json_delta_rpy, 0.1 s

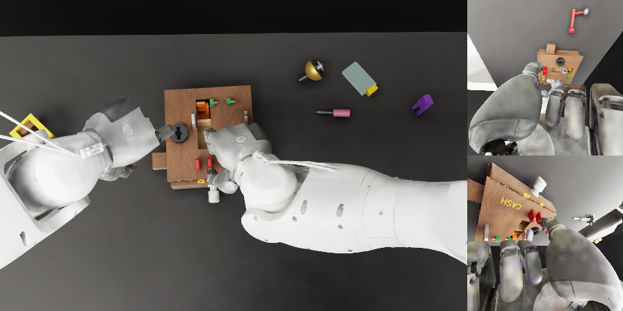R 467 8 110, 4 25 -97, -99 15 0, 25, tips -49 -75 195, -44 -107 194, -23 -75 100, -5 -78 94, 15 -85 83. L 479 119 204, 17 9 -98, 70 -71 6, 50, tips -47 69 198, -46 128 198, -17 77 102, 2 78 96, 21 80 84. Camera 260 -6 1026, 23 -3 -97, -11 -99 0

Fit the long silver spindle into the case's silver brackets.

{"right": {"position": {"x": 0.0, "y": -0.7, "z": -0.4}, "grip": 0.29}, "left": {"position": {"x": 0.2, "y": -0.1, "z": 6.6}, "grip": 0.67, "thumb": {"thumb_x": -1.0, "thumb_y": -2.2, "thumb_z": 0.2}, "index": {"index_x": -1.2, "index_y": 2.9, "index_z": 0.1}}}
